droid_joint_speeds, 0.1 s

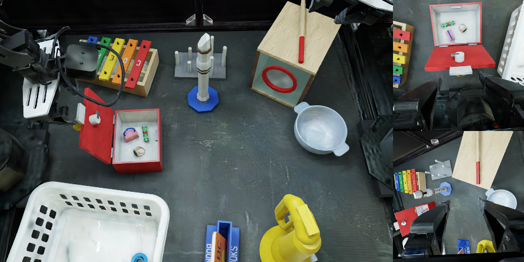R joints -19 -27 13 -19 81 87, 148 -211 332, 43 24 -87, -19 -92 -35, 45. L joints 16 -36 40 -3 70 14, 53 254 197, 1 -27 -96, -100 -3 0, 59. Camera -296 21 770, 45 -1 -89, -2 -100 -1

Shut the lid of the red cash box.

[0.00, 0.00, 0.00, 0.00, 0.00, 0.00, 0.25, 0.00, 0.02, 0.04, 0.00, -0.06, 0.01, 0.01]
